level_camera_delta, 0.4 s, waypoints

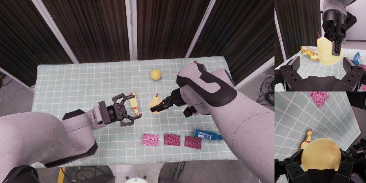R 81 752 237, -70 71 -9, -54 -60 -59, 65. L -12 724 232, 94 7 34, 34 7 -94, 85. Camera 915, -1 92 38, 100 1 0

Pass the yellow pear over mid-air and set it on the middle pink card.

R568558385517479491460 L464479485501500501499
